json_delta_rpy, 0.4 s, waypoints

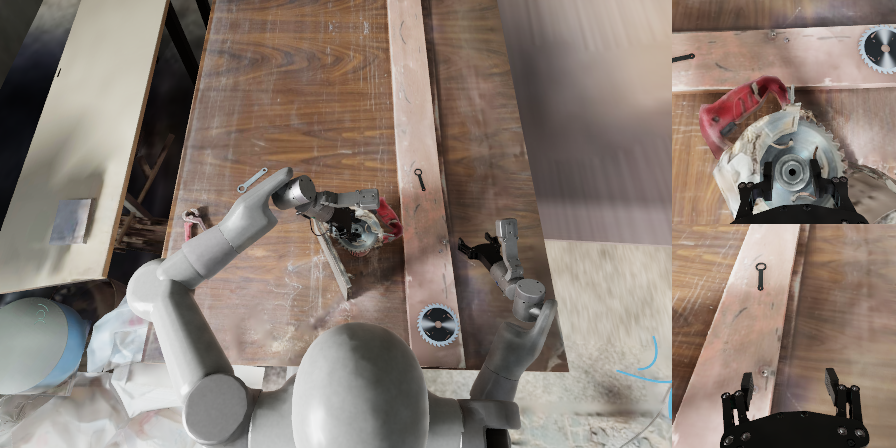R 463 -329 160, 78 22 -59, 26 -96 -1, 71. L 458 8 215, 5 -57 -82, -100 -9 0, 37. Camera 64 34 1187, 38 3 -92, 6 -100 0

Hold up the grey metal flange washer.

{"left": {"position": {"x": -0.4, "y": -1.8, "z": -3.6}, "rotation": {"roll": 0.0, "pitch": 0.2, "yaw": 0.0}, "grip": 0.15}}
